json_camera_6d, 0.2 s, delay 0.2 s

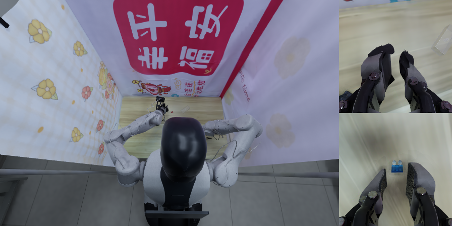R 230 178 1303, -32 25 91, 34 -87 36, 27. L -33 -58 1289, 32 -41 85, 95 16 -28, 8. Camera 1303, -1 -38 -92
{"right": {"position": [0.230, 0.178, 1.303], "rotation": [-0.882, -0.430, -0.193, 0.343, -0.867, 0.360], "gripper": 0.027}, "left": {"position": [-0.033, -0.058, 1.289], "rotation": [0.018, -0.896, -0.443, 0.946, 0.159, -0.283], "gripper": 0.008}}

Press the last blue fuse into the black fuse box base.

{"right": {"position": [0.226, 0.180, 1.315], "rotation": [-0.882, -0.430, -0.194, 0.345, -0.867, 0.359], "gripper": 0.028}, "left": {"position": [-0.033, -0.057, 1.289], "rotation": [0.018, -0.896, -0.443, 0.946, 0.159, -0.283], "gripper": 0.007}}
